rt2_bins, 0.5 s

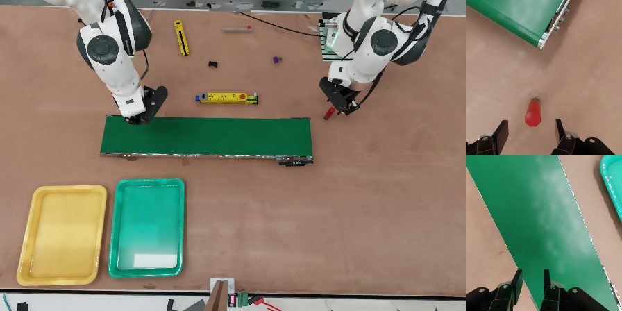R 436 -277 162, -1 0 -100, 90 -43 -1, 30. L 350 409 101, -1 -1 -100, -86 -51 1, 60. Camera 865 19 1036, -32 1 -95, -1 100 1

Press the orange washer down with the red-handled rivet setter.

0 128 128 128 128 128 128 169 128 128 116 128 128 128 82
